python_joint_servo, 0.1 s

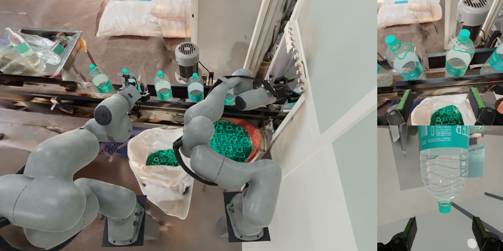R joints -115 -78 99 -121 143 199 127, 511 -596 349, 33 -94 -8, 95 32 4, 87. L joints -16 -28 4 -165 -8 191 9, 504 210 358, 80 -17 -58, -21 -98 0, 88. Camera -183 -24 1182, 50 -1 -86, -3 -100 -1
right.servo_j([-2.011, -1.354, 1.732, -2.111, 2.494, 3.475, 2.216])
right.gripper.move(0.087)
left.servo_j([-0.283, -0.496, 0.071, -2.888, -0.132, 3.338, 0.161])
left.gripper.move(0.088)

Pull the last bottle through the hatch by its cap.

right.servo_j([-2.075, -1.284, 1.736, -2.039, 2.468, 3.538, 2.179])
left.gripper.move(0.087)
